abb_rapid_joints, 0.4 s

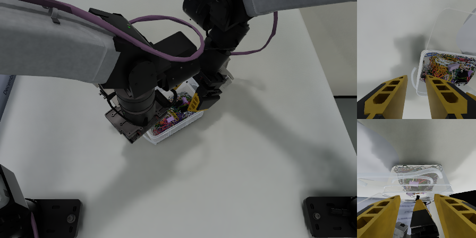R joints 39 119 82 -48 -35 97, 247 15 54, -31 48 -82, -83 -55 -1, 61. L joints -55 94 55 -50 -9 -98, 177 103 50, 14 8 -99, 68 -73 4, 33. Camera -60 30 513, 48 -1 -88, -1 -100 0
T_ROB_R: MoveAbsJ [39.3,119.0,81.8,-48.1,-34.7,96.7], vmax, fine, tool0;
T_ROB_R: g_MoveTo 60.8;
T_ROB_L: MoveAbsJ [-54.7,93.9,54.8,-49.7,-9.2,-97.9], vmax, fine, tool0;
T_ROB_L: g_MoveTo 33.0;

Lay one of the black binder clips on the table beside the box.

T_ROB_R: MoveAbsJ [39.7,121.4,80.5,-47.2,-30.1,96.2], vmax, fine, tool0;
T_ROB_R: g_MoveTo 61.8;
T_ROB_L: MoveAbsJ [-54.7,92.9,54.3,-49.6,-9.1,-97.9], vmax, fine, tool0;
T_ROB_L: g_MoveTo 19.6;
